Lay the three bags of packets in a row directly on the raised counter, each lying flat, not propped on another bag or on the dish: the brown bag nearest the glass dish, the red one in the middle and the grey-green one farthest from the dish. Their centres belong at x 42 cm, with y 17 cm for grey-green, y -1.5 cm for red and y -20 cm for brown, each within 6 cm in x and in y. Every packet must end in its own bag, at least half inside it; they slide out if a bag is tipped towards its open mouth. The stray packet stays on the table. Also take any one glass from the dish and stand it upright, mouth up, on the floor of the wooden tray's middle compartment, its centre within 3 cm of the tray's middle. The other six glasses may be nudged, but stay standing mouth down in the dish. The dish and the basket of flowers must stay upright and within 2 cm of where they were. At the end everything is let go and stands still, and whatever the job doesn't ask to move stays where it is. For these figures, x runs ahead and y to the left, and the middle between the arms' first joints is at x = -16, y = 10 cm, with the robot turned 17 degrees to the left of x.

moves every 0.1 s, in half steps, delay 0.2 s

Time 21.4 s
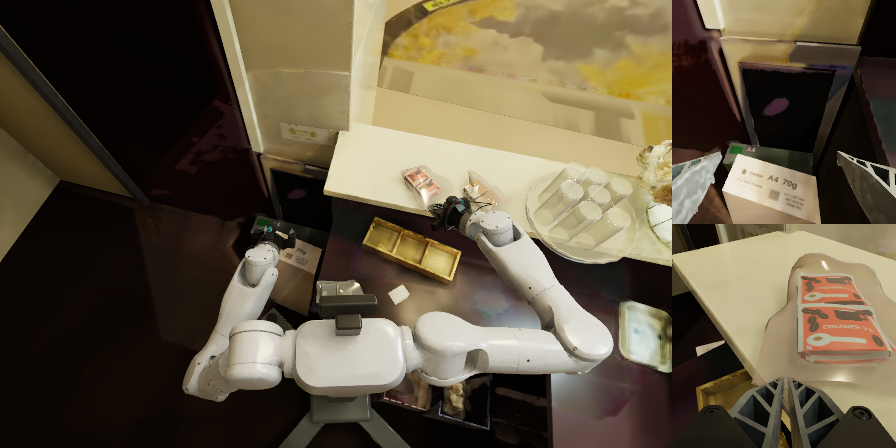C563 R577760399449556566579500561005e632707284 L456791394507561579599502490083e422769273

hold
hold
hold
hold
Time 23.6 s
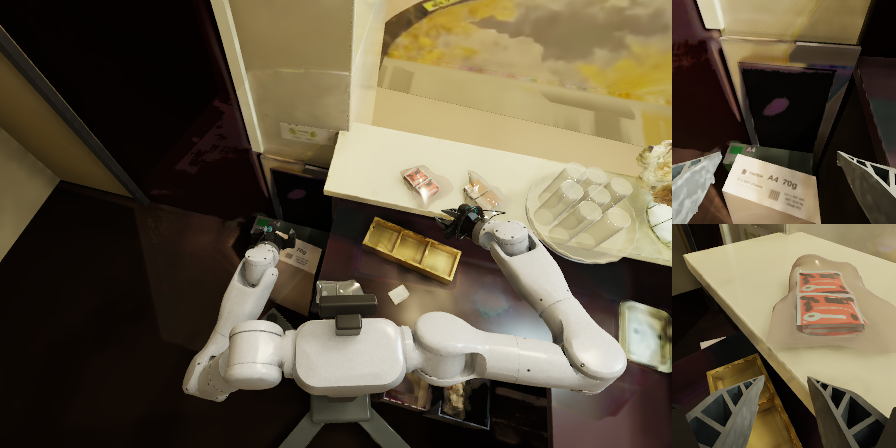C563 R584756391450556566580500561030e630700274 L456791394507561579599502490083e422769273

R497496499
R497496499
R497496499
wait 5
R494510496499496498500e501502504
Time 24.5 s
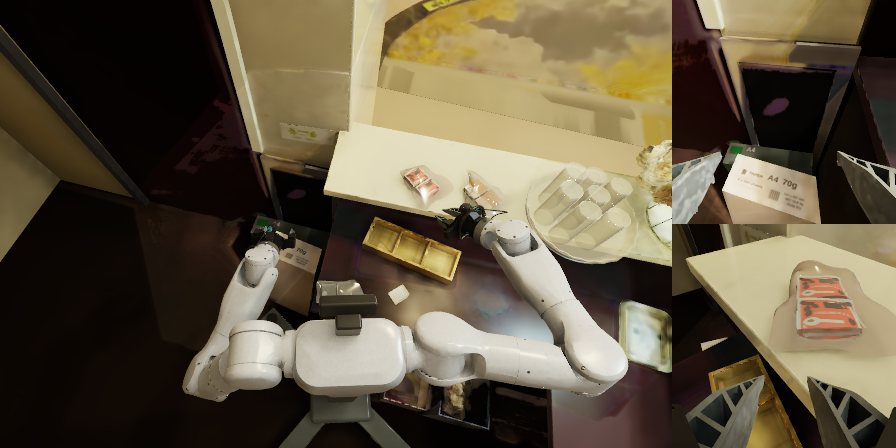C563 R584754390450556566579500561030e630700274 L456791394507561579599502490083e422769273

R475540486495488493500e503508514
R449578472494478489500e504516528
R422612453489466489500e507526540
R403634430487456488500e506536549
R388642408487450488500e505544554
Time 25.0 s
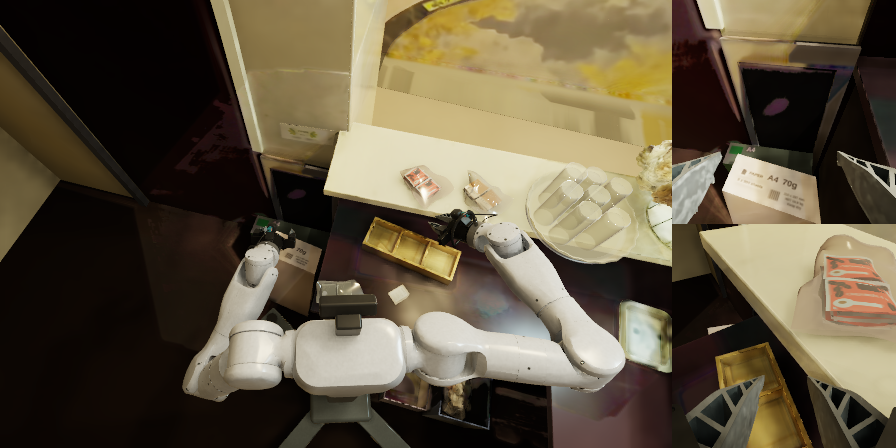C563 R576767385445562556570496572030e631703278 L456791394507561579599502490083e422769273

R378642386488444490500e501550553
R378630371489442493500e498554552
R384612364490442497500e494556547
R396590366492446501500e493554539
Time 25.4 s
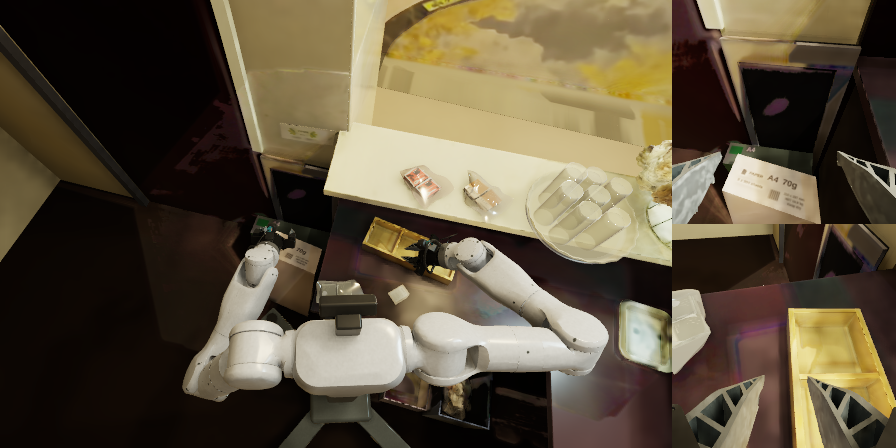C563 R558792368437570533542496590030e632710286 L456791394507561579599502490083e422769273

R411568380493454505500e492548531
R433548402495466504500e493538520
R459528437497480503500e494524513
R480510471497492503500e498510505
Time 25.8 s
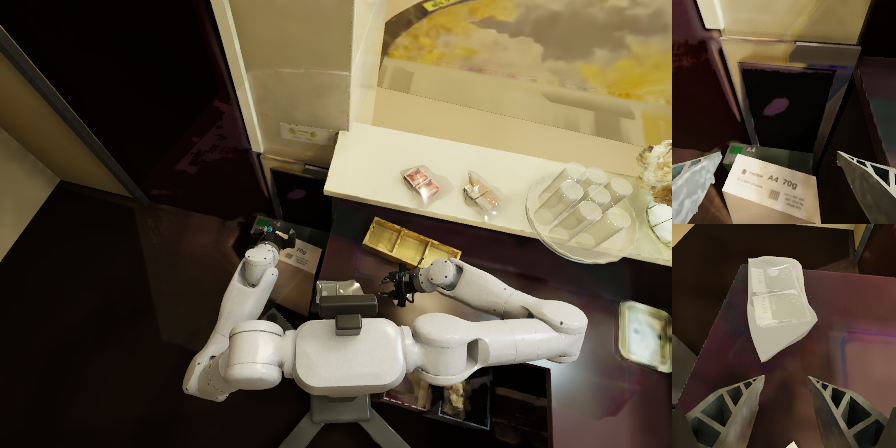C563 R538809342430572505506499600030e630720293 L456791394507561579599502490083e422769273

R495504491
hold
hold
hold
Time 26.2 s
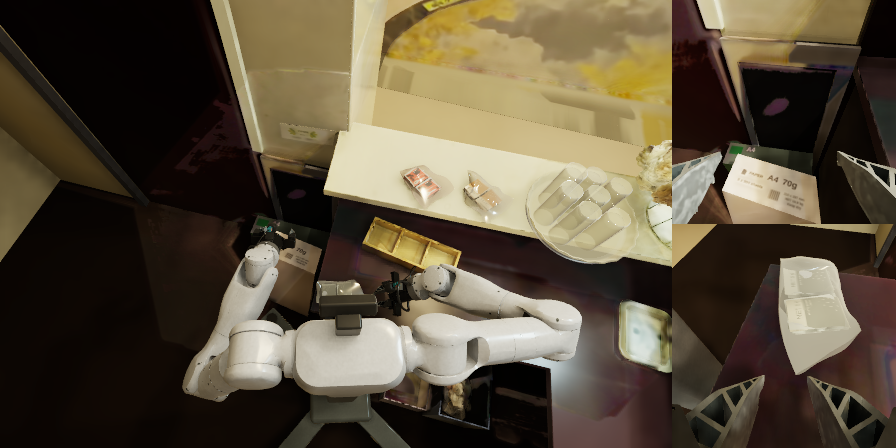C563 R536811338429571502502500600030e630722295 L456791394507561579599502490083e422769273

R497510499500498504500
R495520498501496508500
R494526496499494509500
R492526495499494509500
R489524498499496509500
R488524496499496509500
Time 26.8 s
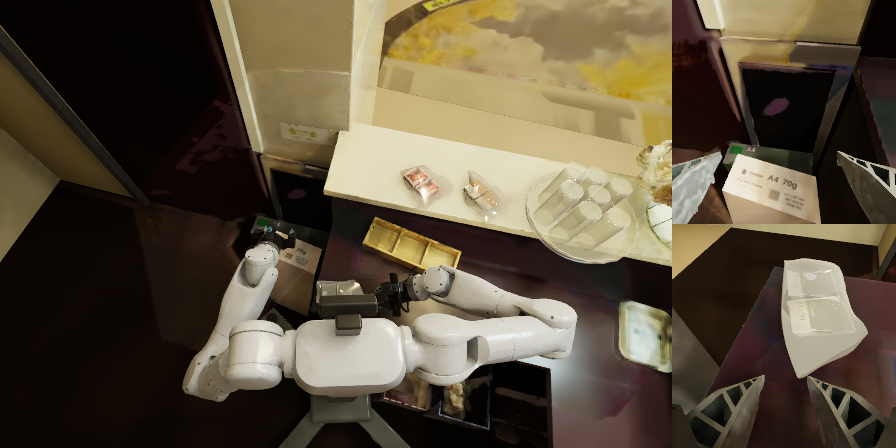C563 R535814338425567500499500600030e629725296 L456791394507561579599502490083e422769273

R485522495499494509500
R483520494499494509500
R481516494499494509500
R481516494497494510500
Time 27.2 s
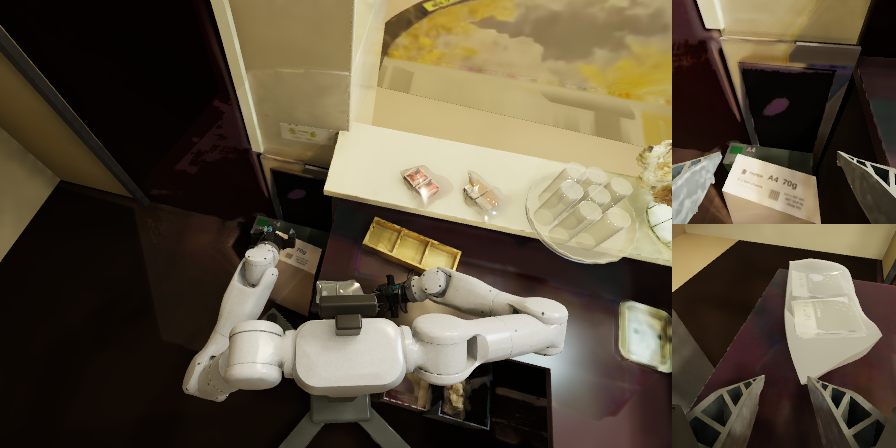C563 R532817337421561497496499600030e627729299 L456791394507561579599502490083e422769273

R478514498498498507500
R476512498
R474506495
R477504496
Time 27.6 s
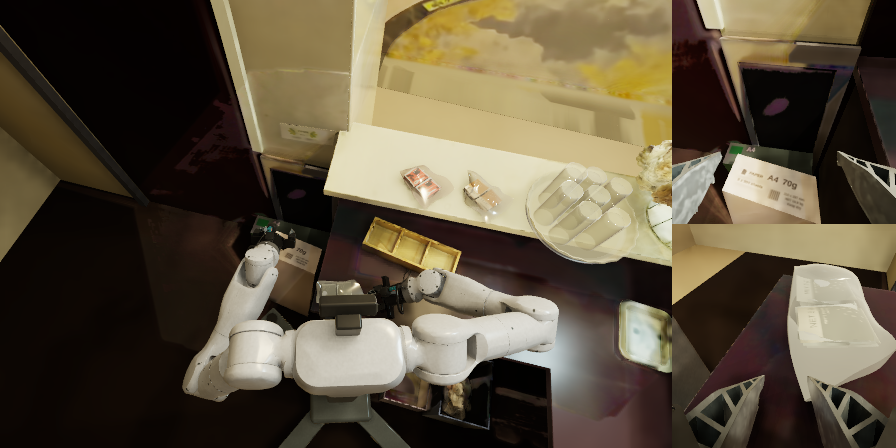C563 R528820337418557495493500600030e625734301 L456791394507561579599502490083e422769273

R483502496
R492500497500498500470
R499500496500500500470
R499500498500500500484
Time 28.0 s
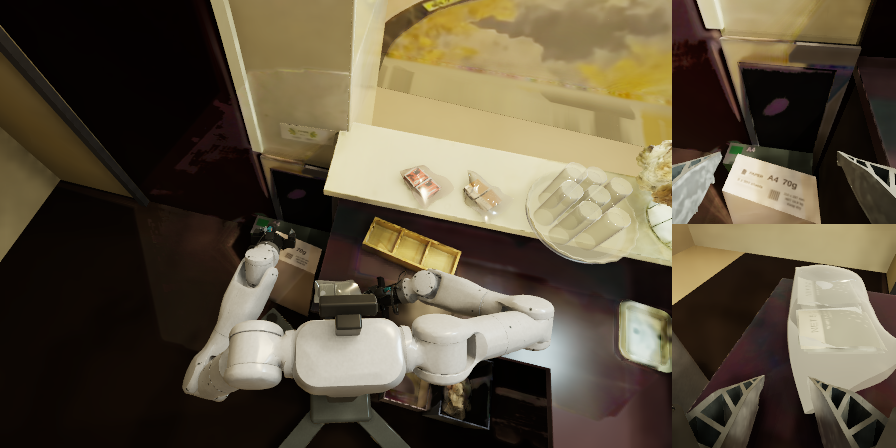C563 R524821337418557495493500600023e624736302 L456791394507561579599502490083e422769273

hold
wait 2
R499490498
R499480498
R500474500
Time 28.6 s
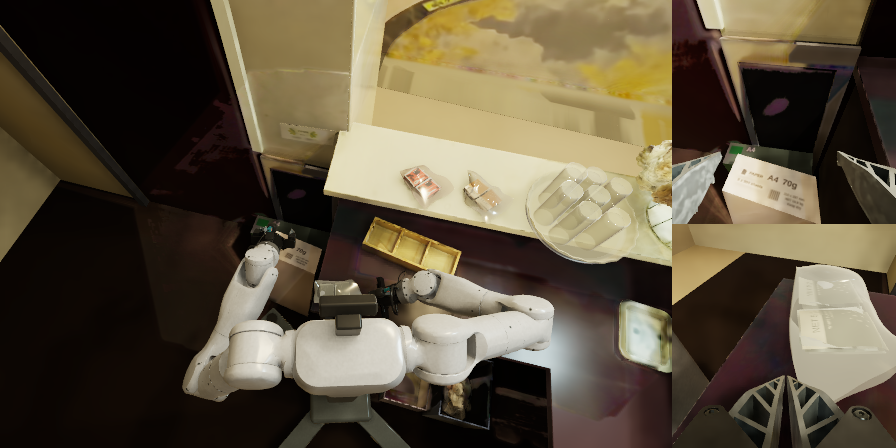C563 R524820336418557494493500600001e625735302 L456791394507561579599502490083e422769273

R501472504
R501472504
R501472504
R500474504
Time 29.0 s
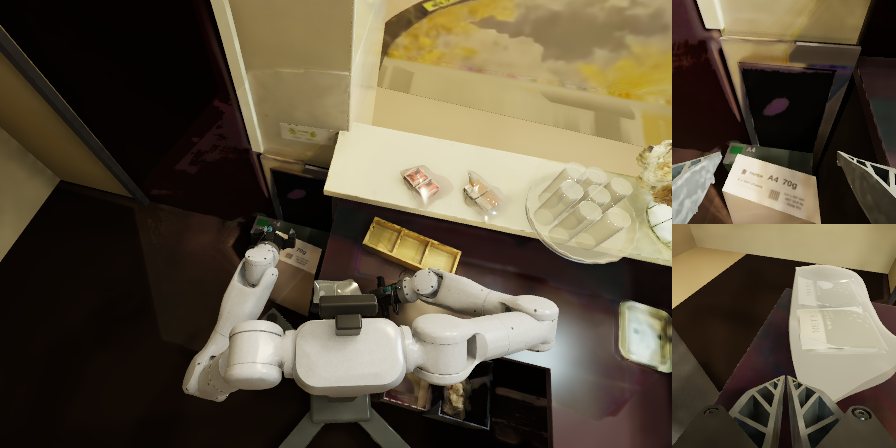C563 R524815336418557494493500600001e626733301 L456791394507561579599502490083e422769273

R500472504
R500482504
R501492504
hold
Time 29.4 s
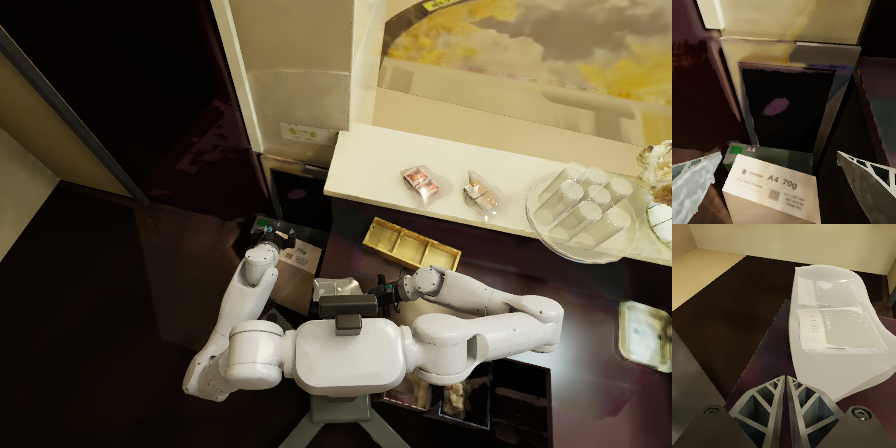C563 R524811336418557494493500600001e627730300 L456791394507561579599502490083e422769273

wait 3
R500490517502502499500e501496502
R505466558504510494500e501488508
R510428610507518491500e502478512
R514386642511522489500e504468516
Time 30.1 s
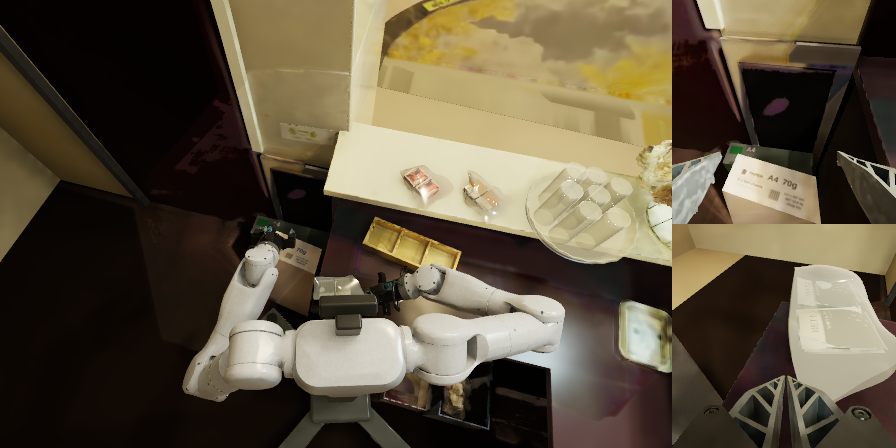C563 R525809340419559497496500600001e627729301 L456791394507561579599502490083e422769273

R514350649514524491500e504462516
R514324632514524492500e504458511
R513316602511522496500e506458504
R510330567510518498500e504462500
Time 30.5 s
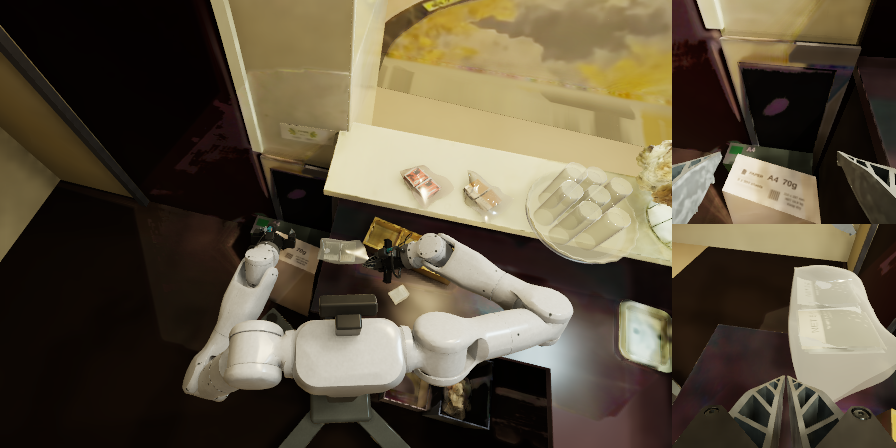C563 R527787364424564511511496599001e627724303 L456791394507561579599502490083e422769273

R507362540509512501500e504470499
R505412519506506500500e502482499
R504462509e502492499
R501490502
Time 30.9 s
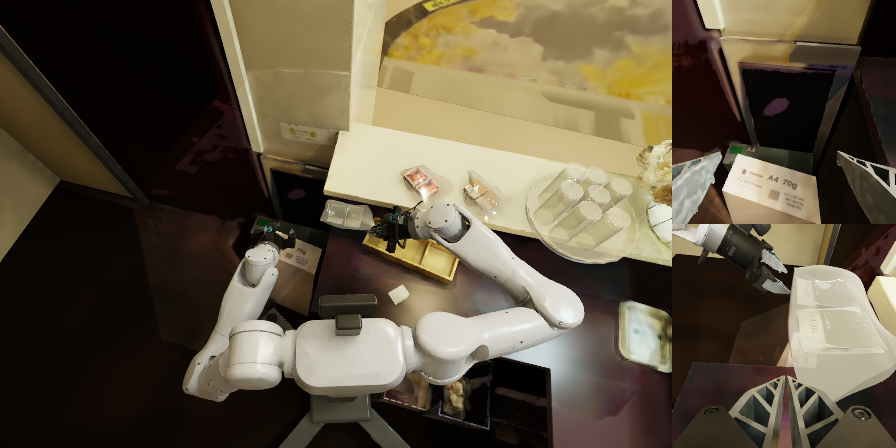C563 R529756376427564522523492597001e628717304 L456791394507561579599502490083e422769273

hold
hold
hold
R497500503501502502500e500500500
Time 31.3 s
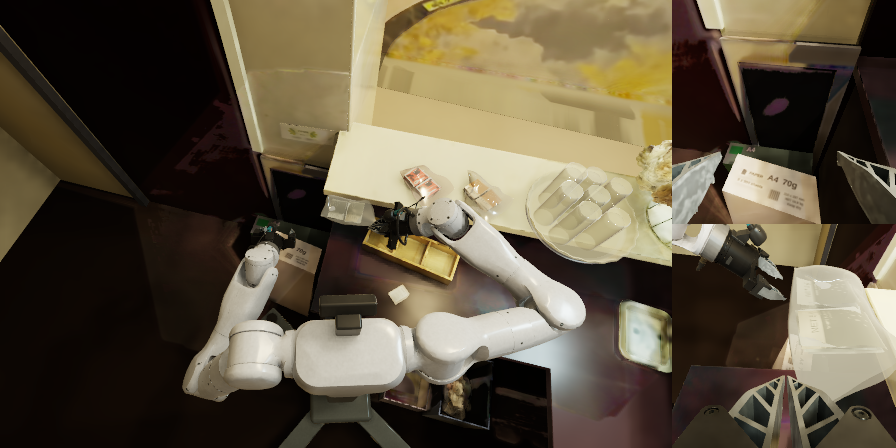C563 R529754376427564523523491597001e628716304 L456791394507561579599502490083e422769273

R492496514501506504500e500502504
R485490529503512507500e497502510
R480486544502518512500e494504517
R480486555503524514500e493504520
R481488563503528514500e492504524
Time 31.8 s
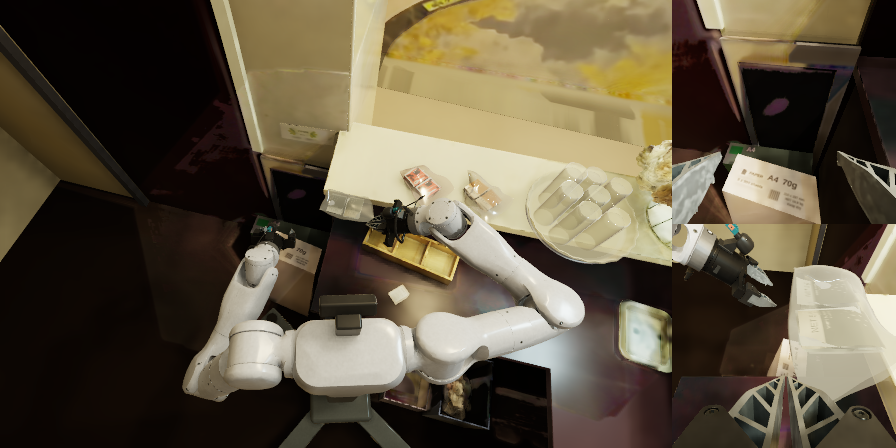C563 R527753380426561529529491595001e628716305 L456791394507561579599502490083e422769273

R484490566502530512500e489504528
R490494568500534511500e488502530
R498500567499536509500e487502528
R504508562498536505500e487502528
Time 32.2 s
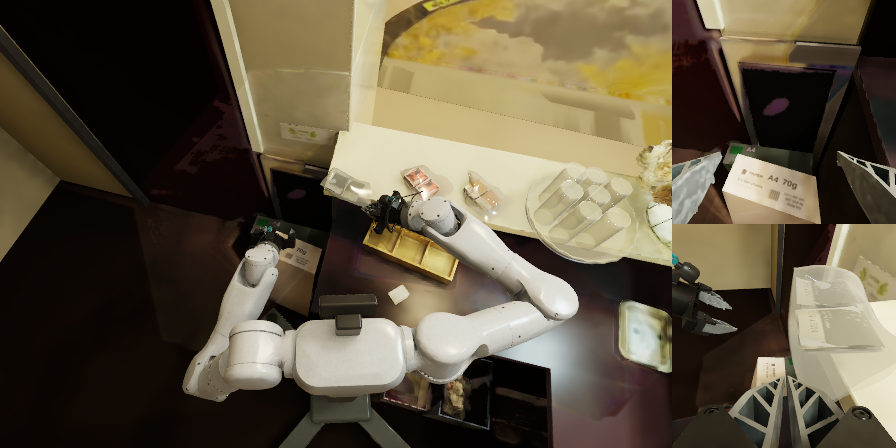C563 R524751393429553545550494586001e626717309 L456791394507561579599502490083e422769273

R510514554495534504500e487500528
R513518546494530502500e487498527
R517518539495528498500e488498524
R516518530495524498500e489498521
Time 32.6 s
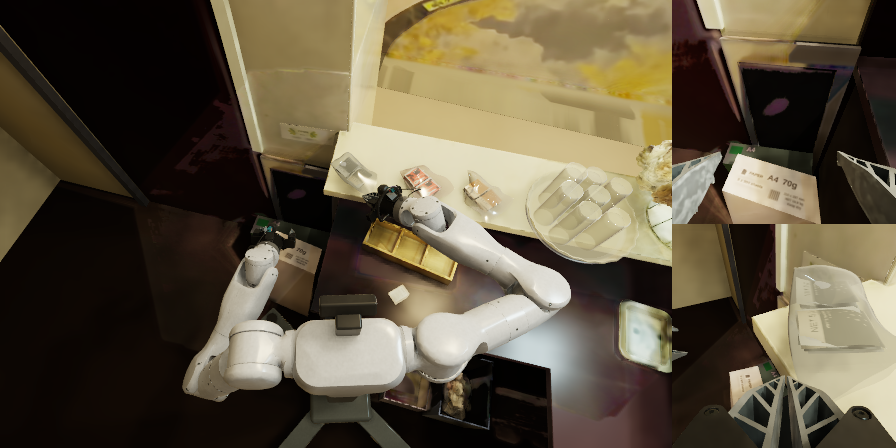C563 R527754406442553562573499569001e624717315 L456791394507561579599502490083e422769273

R512514519495518498500e491498516
R509508514497510499500e495500510
R503502507e498500505
R501502504
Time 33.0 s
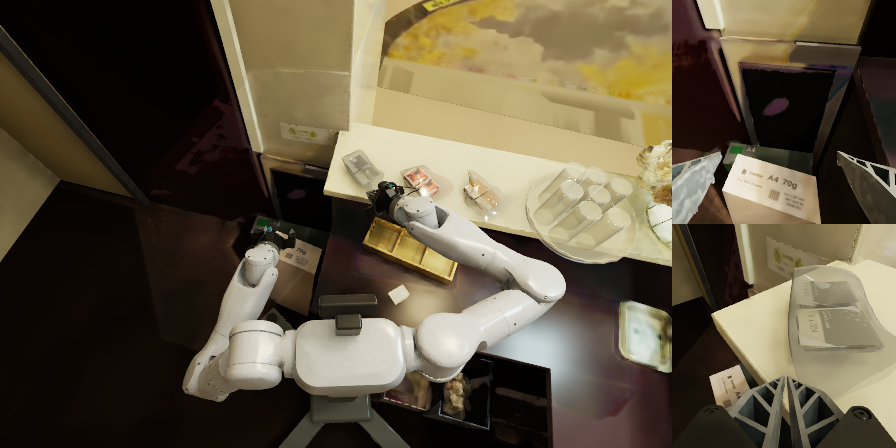C563 R529757410451556567581500559001e622717318 L456791394507561579599502490083e422769273

hold
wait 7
R503506501
R503514501
R504520499
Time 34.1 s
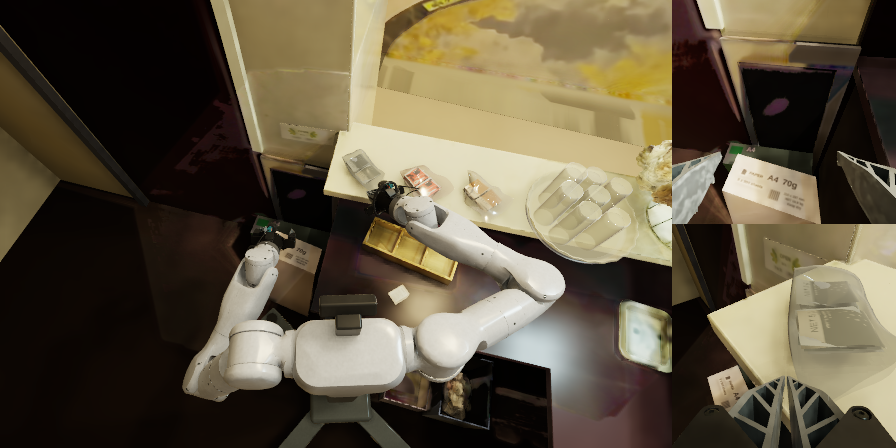C563 R530757411452556568581500558001e622717318 L456791394507561579599502490083e422769273

R503522497
R501516497
R501512497
R501506497500500500530
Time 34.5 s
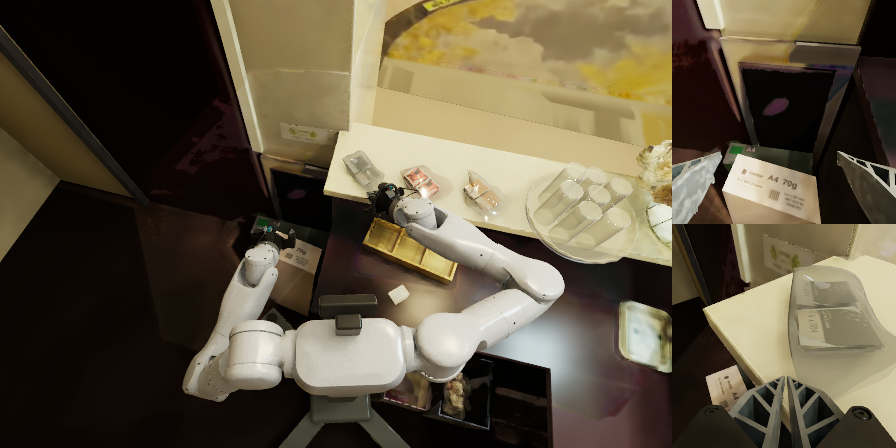C563 R530759411452555568581500558001e622718318 L456791394507561579599502490083e422769273

R502504499500500500530
R501504497497500499521
R501504497
hold
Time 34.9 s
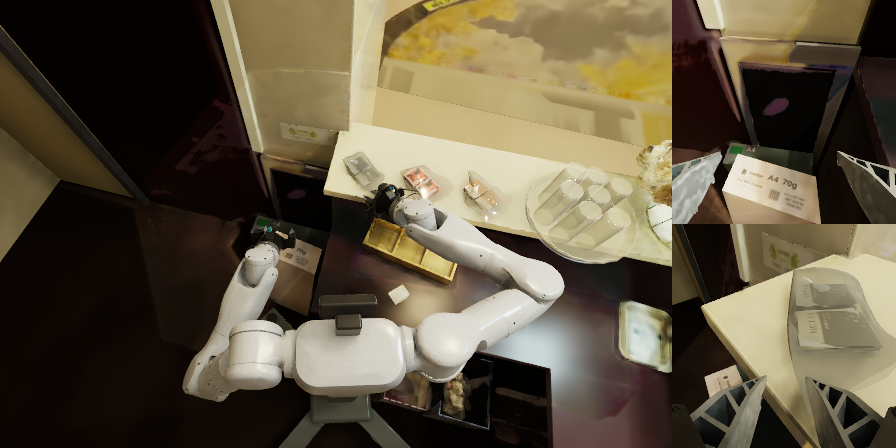C563 R530760411452555568581499558028e622718318 L456791394507561579599502490083e422769273

hold
hold
R505500492
R510498486
R512496481
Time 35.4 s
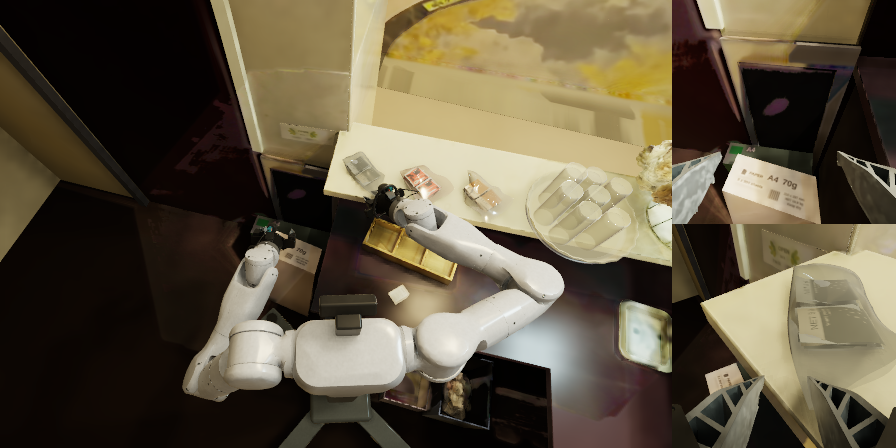C563 R531761410452556568582500558030e622718317 L456791394507561579599502490083e422769273

R512496481
R508498486
R508496486
R507494485
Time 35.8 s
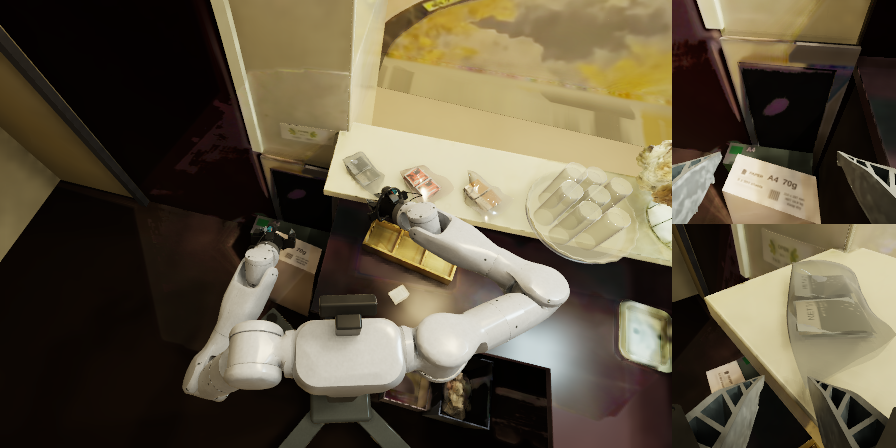C563 R533760408452556568582500558030e624717314 L456791394507561579599502490083e422769273

R508494486
R507494489
R505492490
R504492488
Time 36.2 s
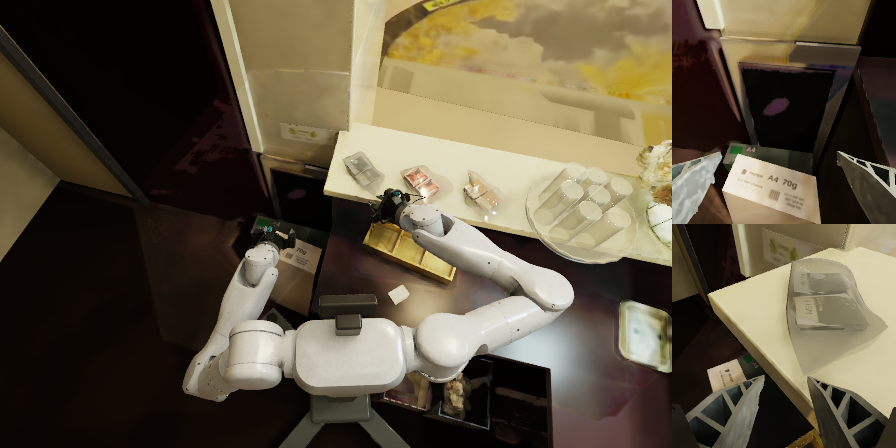C563 R534760405452556568582500558030e625716312 L456791394507561579599502490083e422769273

R503492490
R507490489500500500540
R508484486501500502540
R508480486501500502529
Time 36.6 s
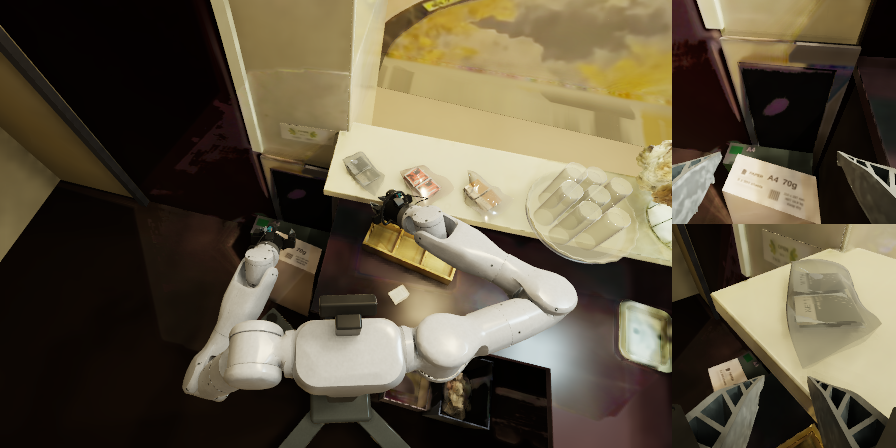C563 R536758403452556568582500558043e626716309 L456791394507561579599502490083e422769273

R507478489502500499509
R502486493
R499494496
hold
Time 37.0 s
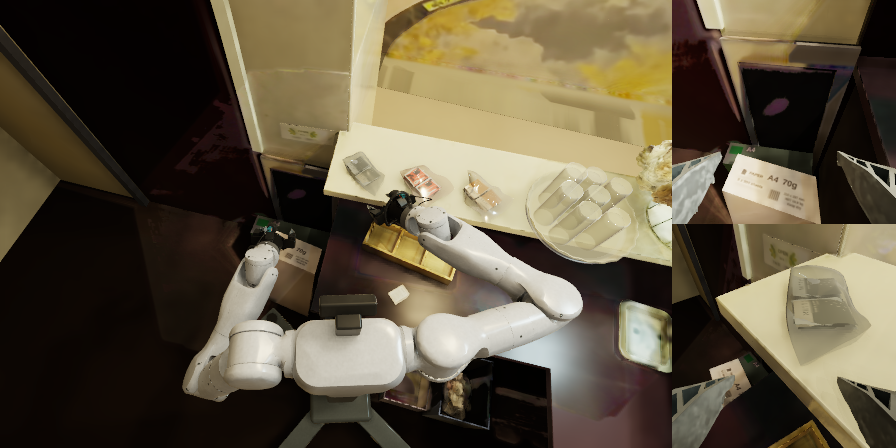C563 R537755402452556568582499558072e627715307 L456791394507561579599502490083e422769273

hold
R507496502e502498495
R531488509505504496500e506494483
R566476522512512493500e511488466
R601464528515520490500e516484447
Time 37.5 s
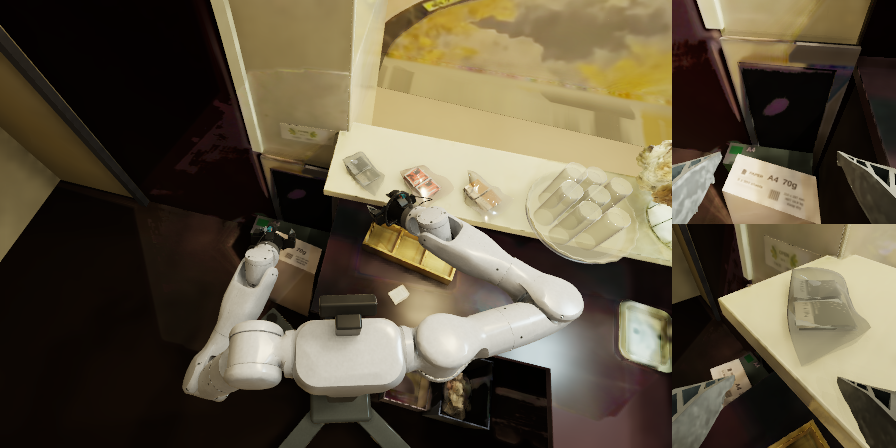C563 R538754402453556568582499558072e628714305 L456791394507561579599502490083e422769273

R630450528521526488500e518484429
R659436523525530486500e516486413
R680428513527536487500e512492397
R698422497529540487500e505504385
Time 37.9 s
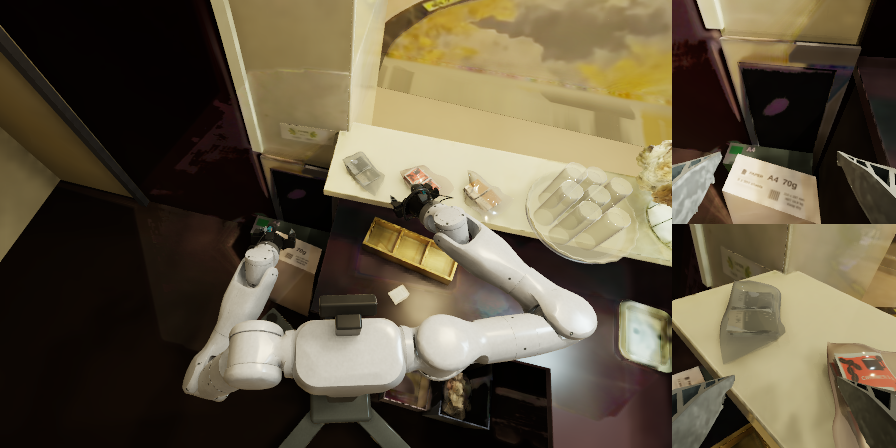C563 R559746407467549581588486545072e630712295 L456791394507561579599502490083e422769273

R707420477530542489500e495520375
R712420456531546492500e483536372
R708428434530548495500e469552373
R698444412529546498500e456568378
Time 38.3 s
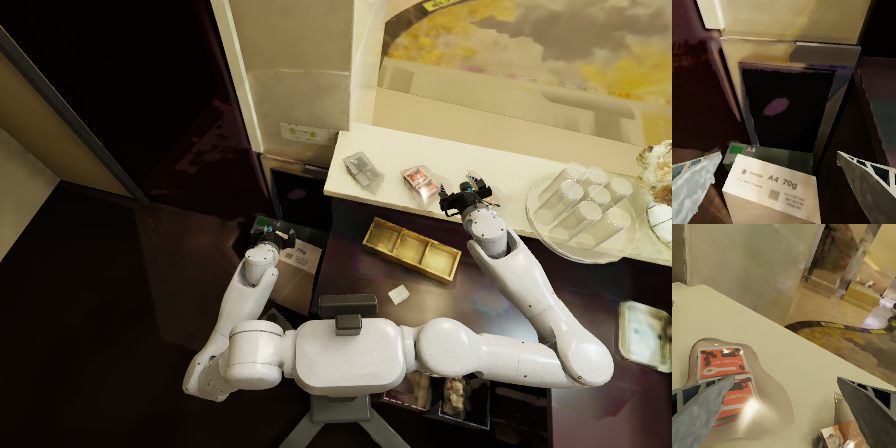C563 R603729404499531595595469511072e629715270 L456791394507561579599502490083e422769273

R681462397529546502500e440582388
R662486387526546507500e429594403
R638506384525542510500e416602421
R614524388525538514500e408606439
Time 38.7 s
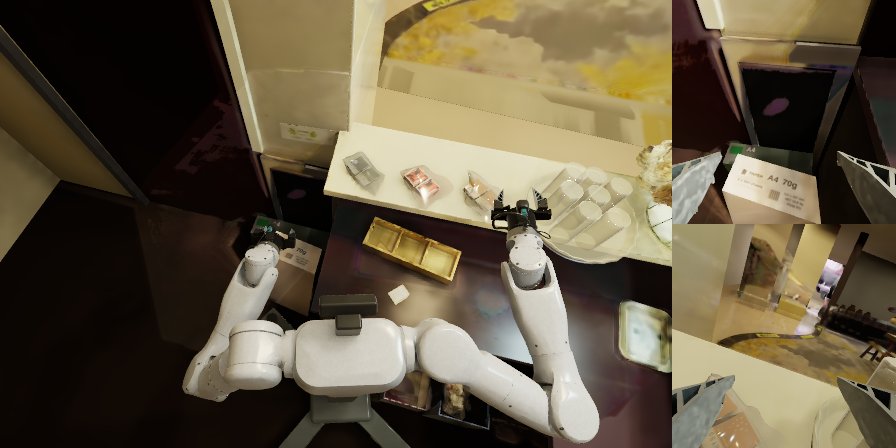C563 R635722389526514595593468479072e622727251 L456791394507561579599502490083e422769273

R589540398523534517500e403606460
R565550411520530518500e403600477
R543556426518526519500e405590491
R525554441517522517500e411576502
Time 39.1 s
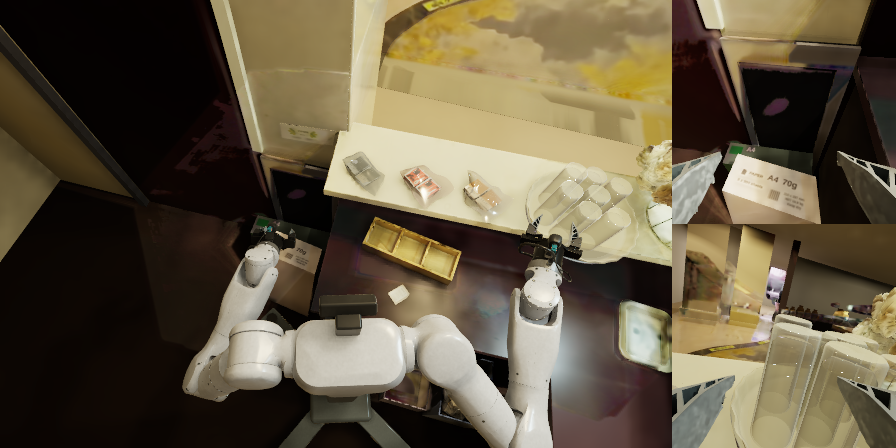C563 R657727368549503587586481452072e605746239 L456791394507561579599502490083e422769273

R513552456515516516500e422564508
R506544470512512515500e434550512
R501532480511508511500e451536512
R498518490507504506500e471520507
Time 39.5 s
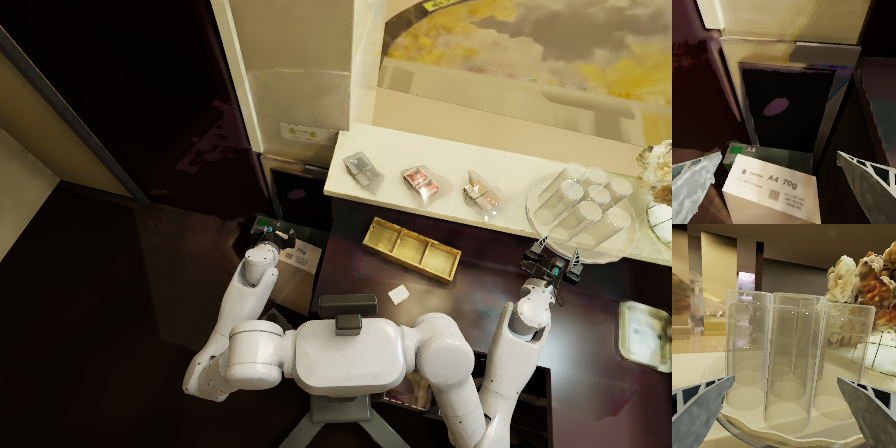C563 R662737357561501580580495440072e589760239 L456791394507561579599502490083e422769273

R499508496e488508502
hold
hold
hold
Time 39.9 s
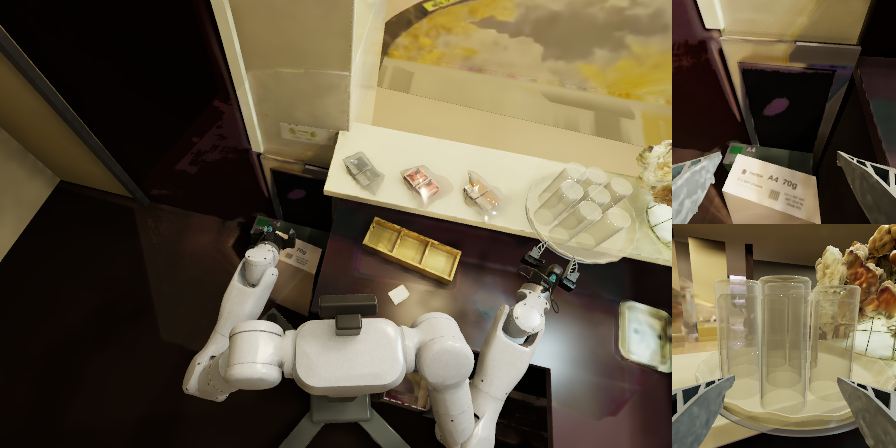C563 R662741355563500578578500437072e583764241 L456791394507561579599502490083e422769273

hold
R505502509
R510504515
R516506520
R517506521
R517506521
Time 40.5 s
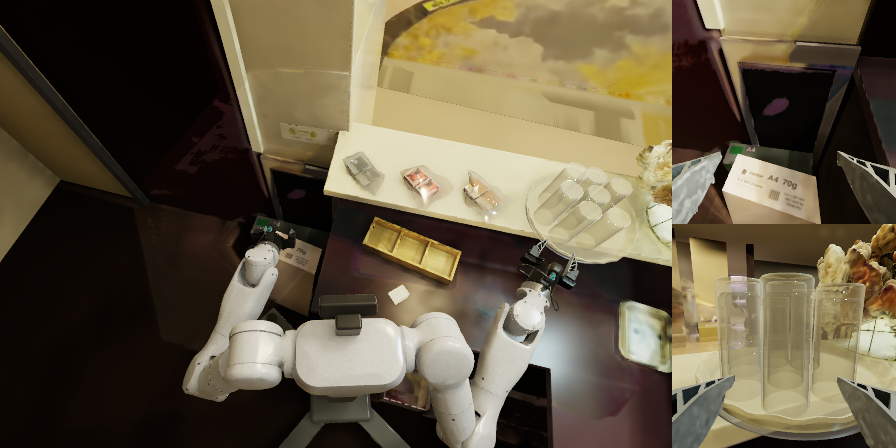C563 R663741357562500578578500438072e585765242 L456791394507561579599502490083e422769273

R516506520
R518504519
R519504521
R519504521
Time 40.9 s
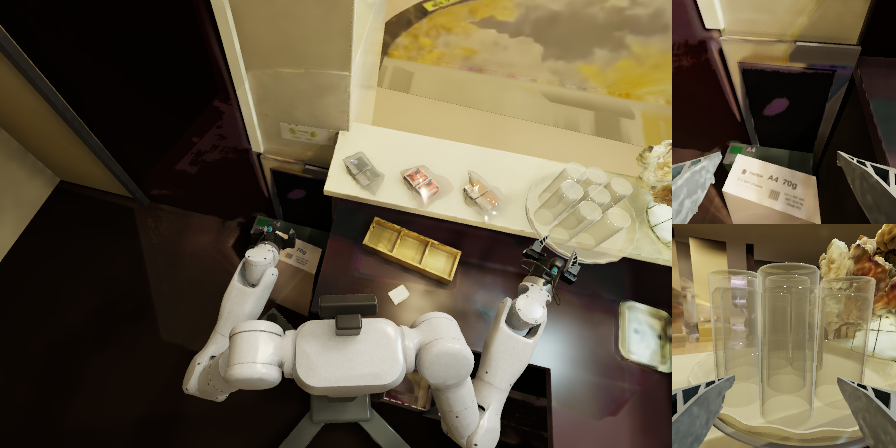C563 R665742361562500578578500438072e588765245 L456791394507561579599502490083e422769273

R519504521
R518504519
R518504519
R519504521
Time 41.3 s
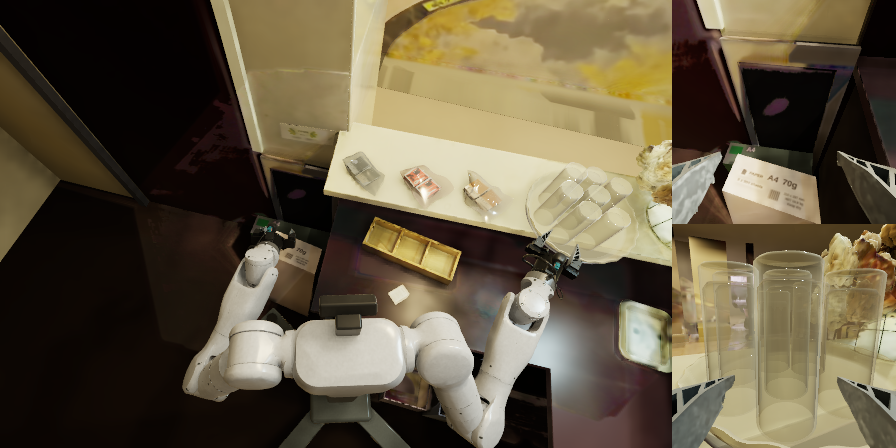C563 R669743365562500578578500438072e592766249 L456791394507561579599502490083e422769273

R519502521
R519502521
R519502521
R518502519
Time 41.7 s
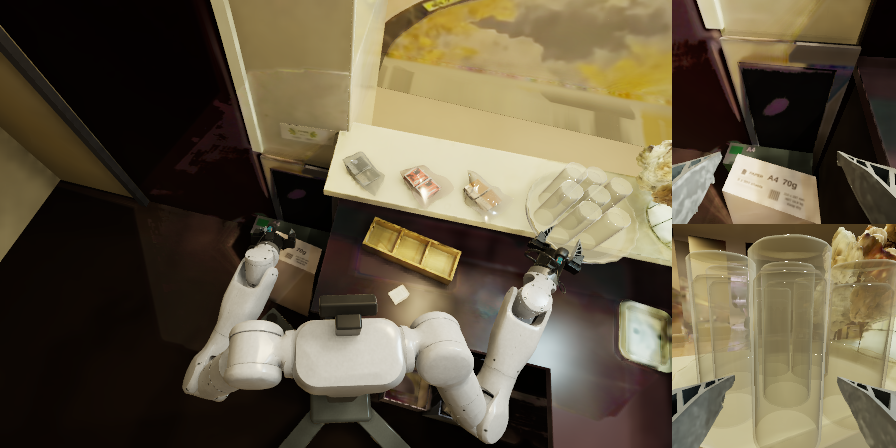C563 R672744369562500578578500438072e595766253 L456791394507561579599502490083e422769273

R518500519
R519500521500502500495
R519500521500502500495
R511498513500500500460
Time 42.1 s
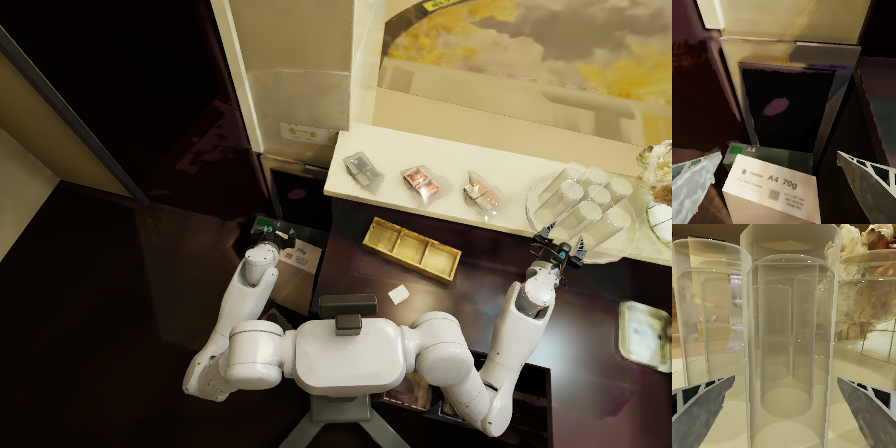C563 R675744373563500578578500437071e598766256 L456791394507561579599502490083e422769273

R506498504500500500460
R502500499500500500460
R502500499500500500460
R502500499500500500460
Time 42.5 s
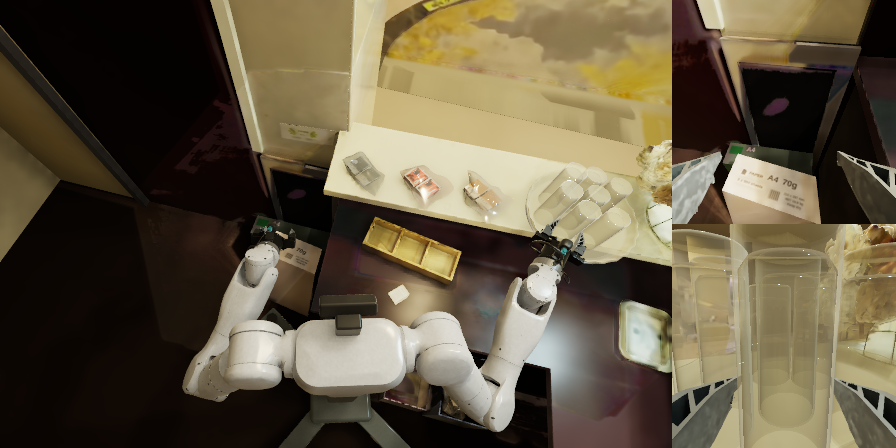C563 R676744375563500578578500437062e600766258 L456791394507561579599502490083e422769273

R501490497
R499480496
R495472493
R493466494
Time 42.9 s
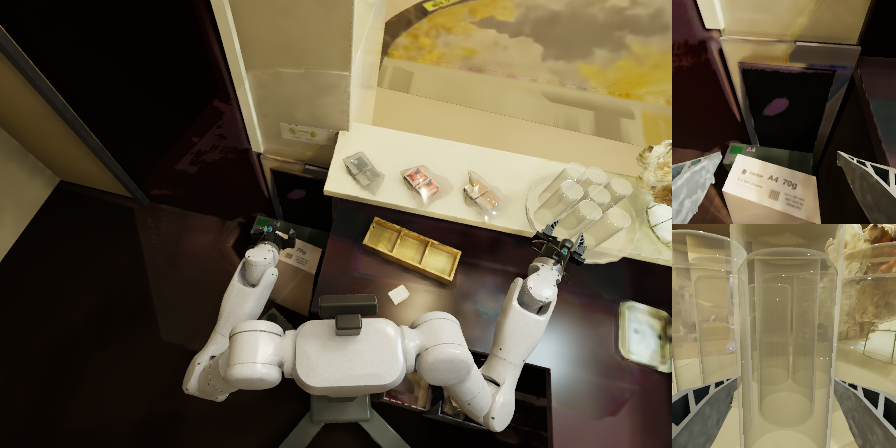C563 R677744375563501578578501437062e600765258 L456791394507561579599502490083e422769273

R493466492
R492468490
R491470488
R491472488
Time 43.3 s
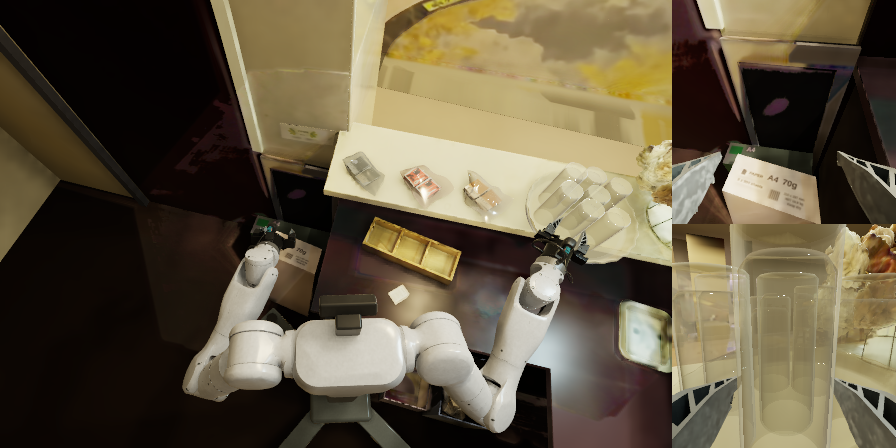C563 R675739373563501578578501437062e600765258 L456791394507561579599502490083e422769273

R491474486
R490474485
R494482489
R498490494
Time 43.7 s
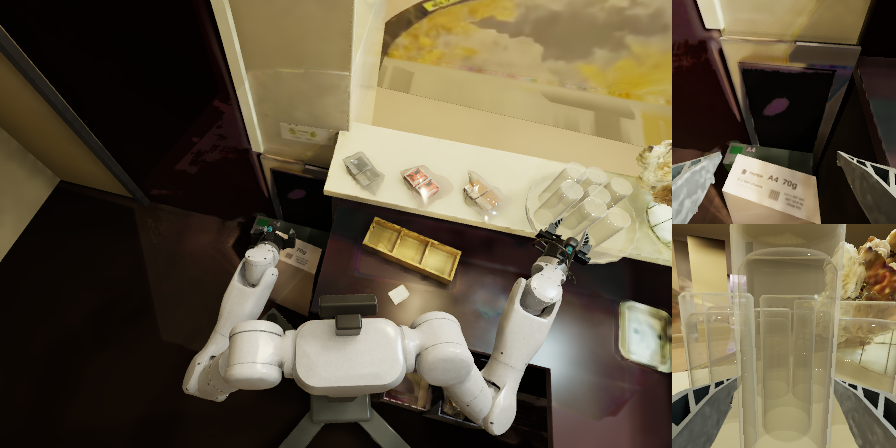C563 R674735371563501578578500437062e600765257 L456791394507561579599502490083e422769273

R499494498
R499494498
R499494498
R499494498
R499496498
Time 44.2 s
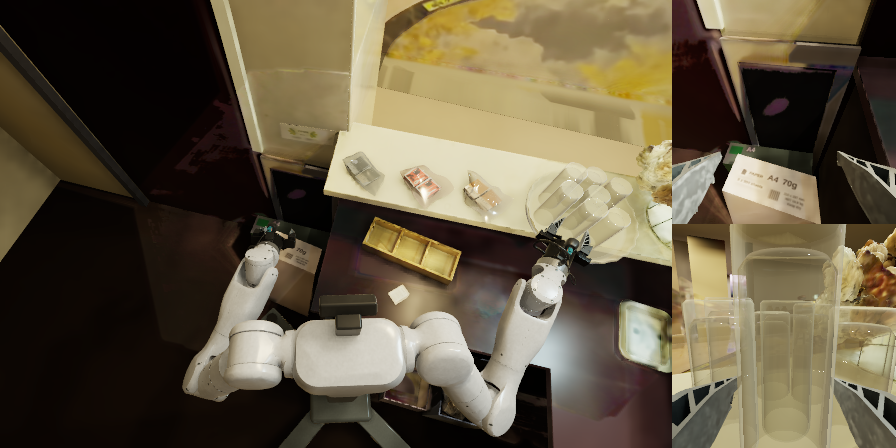C563 R673734370563501578578500437062e599765256 L456791394507561579599502490083e422769273

hold
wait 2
R499498498499500496490e501498497
R500492494498502488490e502492489
R496484491493502477490e505486479
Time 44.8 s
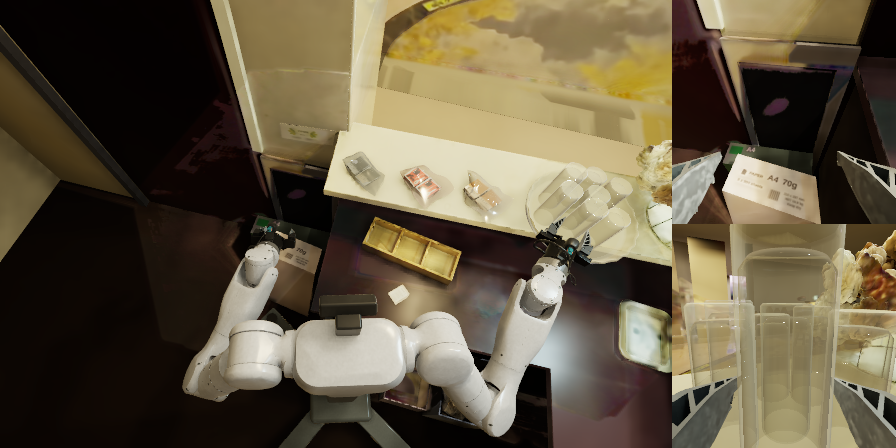C563 R673733370563500578578500437062e599764256 L456791394507561579599502490083e422769273

R489478489488502464490e505478468
R477472490487498454490e506470459
R460472496484494446490e508462452
R443476502479488439490e509454450
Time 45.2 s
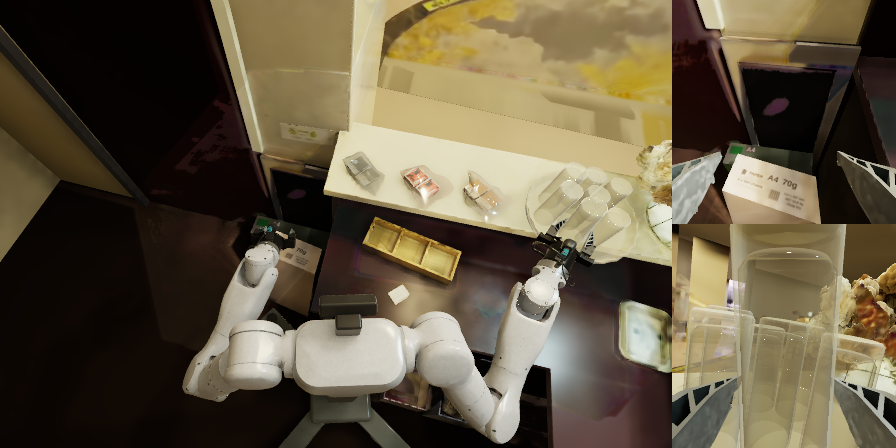C563 R671728368563489577574478437062e600760250 L456791394507561579599502490083e422769273

R421484511475482435490e510446447
R401498514473476433490e510440447
R383516519468468433490e509436452
R370538517467462436490e511432455
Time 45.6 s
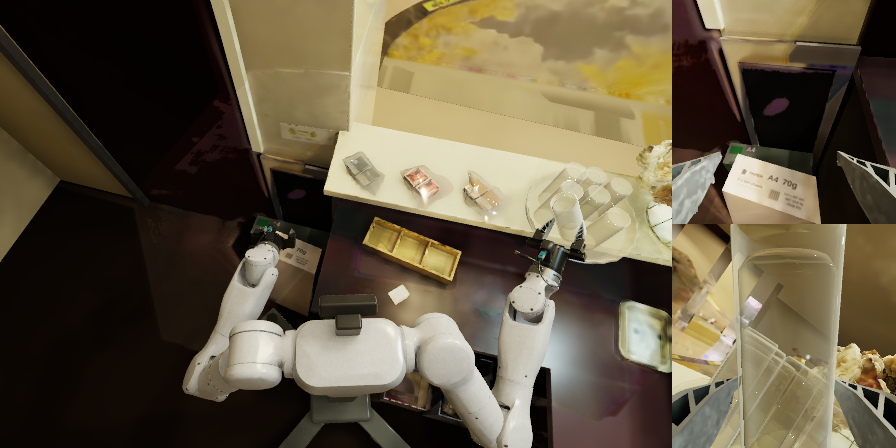C563 R659723368548476584562442448062e602752242 L456791394507561579599502490083e422769273

R365560511464458439490e510430460
R363580501462456444490e509432467
R372590489464458450490e509434473
R384594478467458457490e507440480
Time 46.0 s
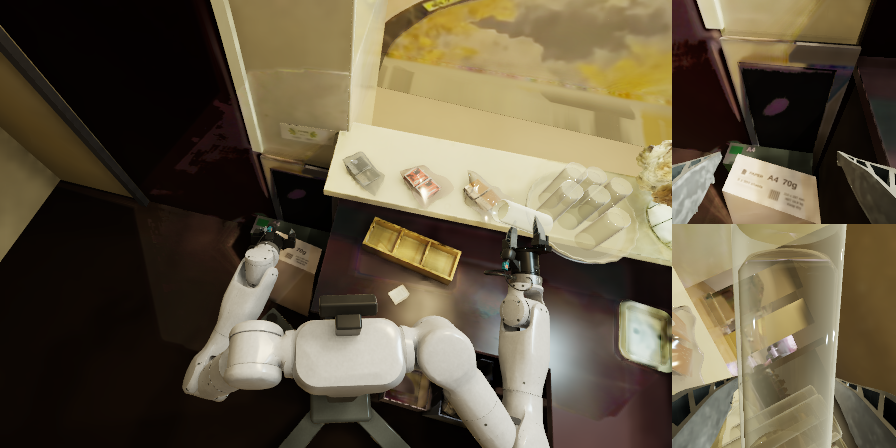C563 R628733371506485599533407484062e604738233 L456791394507561579599502490083e422769273

R402592469468462465490e507446485
R423580467473470474490e505456490
R446560471480478480490e503466492
R469538480488486490490e503480497
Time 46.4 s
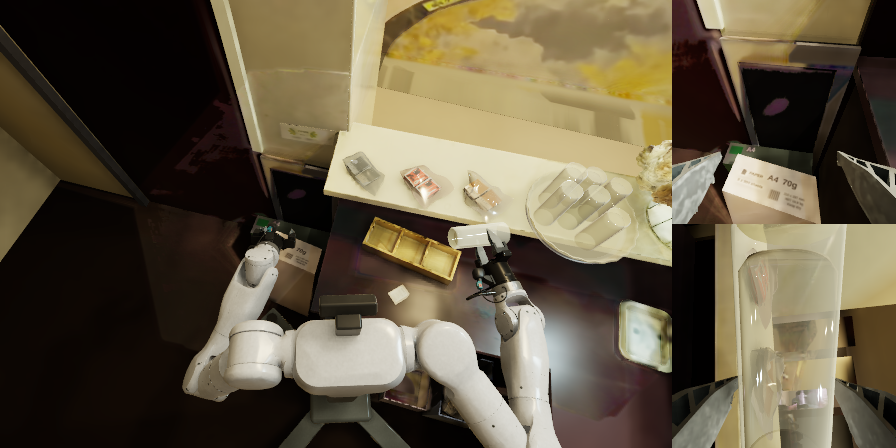C563 R607750366478509597507401510062e605728229 L456791394507561579599502490083e422769273

R488518492494494496490e502492499
R499506498
hold
hold
